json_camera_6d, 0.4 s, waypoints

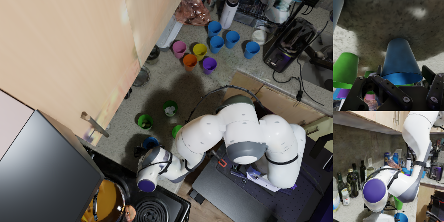R -83 169 1370, -1 -35 94, -100 3 0, 87. Camera 1424, 0 -28 -96
{"arm": {"position": [-0.083, 0.169, 1.370], "rotation": [0.024, 0.935, 0.355, -1.000, 0.027, -0.003], "gripper": 0.087}}

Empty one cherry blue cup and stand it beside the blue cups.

{"arm": {"position": [-0.085, 0.167, 1.374], "rotation": [0.032, 0.947, 0.320, -0.999, 0.038, -0.013], "gripper": 0.047}}
